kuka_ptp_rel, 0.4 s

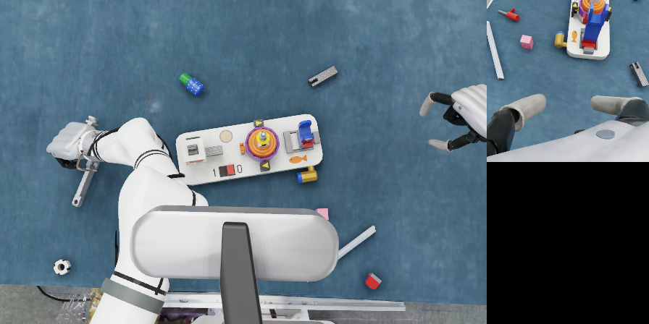R joints 59 -57 -37 -79 -84 71 49, 408 -298 210, -15 67 -73, 97 26 4, 44, tips -3 88 132, -15 126 153, -14 79 81, -30 80 71, -46 83 61. L joints -105 -108 63 -62 24 -30 -94, 381 358 41, -1 -25 -97, 35 90 -24, 9, tips -2 94 117, 20 107 143, 18 80 82, 34 81 71, 54 79 71. Camera 199 41 1120, 15 0 -99, 1 -100 0

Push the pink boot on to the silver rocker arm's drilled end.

R: PTP_REL {A1 -2.07, A2 -3.13, A3 0.23, A4 2.87, A5 -3.09, A6 4.60, A7 -6.46}
R: GRIP(40.4)
L: PTP_REL {A1 -4.14, A2 8.26, A3 -0.77, A4 -6.95, A5 0.98, A6 0.55, A7 4.52}
L: GRIP(0.0)
